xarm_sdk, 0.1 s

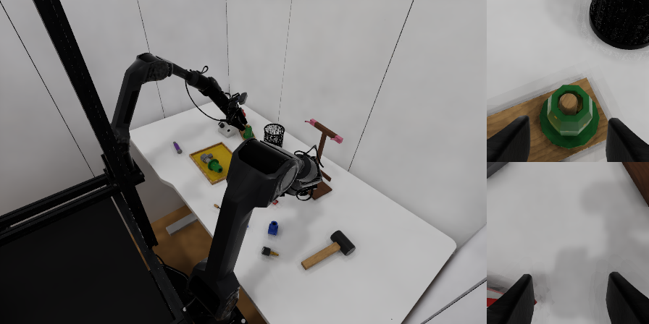R 385 -148 57, 24 44 -87, 84 -54 -5, 45. L 497 237 69, 43 -49 -76, -74 -67 1, 44. Camera -83 -512 696, 46 59 -67, 79 -61 0
right.set_servo_cartesian([384.6, -148.3, 57.4, -176.9, -29.7, 55.6])
right.set_gripper_position(380)
left.set_servo_cartesian([497.0, 237.2, 69.4, 179.4, -40.8, -47.8])
left.set_gripper_position(373)

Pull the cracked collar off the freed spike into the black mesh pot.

right.set_servo_cartesian([390.4, -110.9, 65.9, -176.0, -33.4, 66.7])
right.set_gripper_position(385)
left.set_servo_cartesian([496.9, 237.1, 69.2, 179.4, -40.8, -47.8])
left.set_gripper_position(377)
